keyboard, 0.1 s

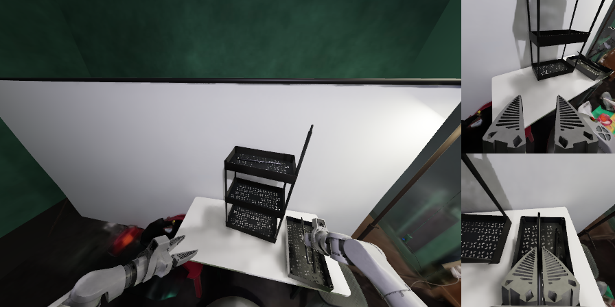R 434 780 406, 15 84 52, 96 0 -27, 10. L -195 680 321, 50 59 63, 78 0 -63, 89. Base. Camera 884, 0 49 87, 100 -1 0

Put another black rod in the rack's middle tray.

R> a2 r3 s1 x6
